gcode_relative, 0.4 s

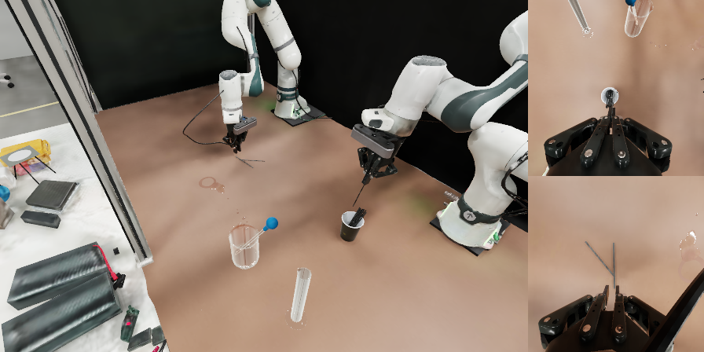R 457 -300 50, 0 5 -100, 98 21 1, 17. L 329 307 245, 18 -6 -98, 0 -100 6, 2. Camera 924 659 789, -41 -64 -65, -84 54 0

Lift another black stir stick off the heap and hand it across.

T1 G91 G1 X0.4 Y0.3 Z-9.8 A-2.4 B0.0 C0.7 S16.3
T2 G91 G1 X-0.6 Y8.6 Z-0.3 A2.8 B-0.5 C0.4 S0.0
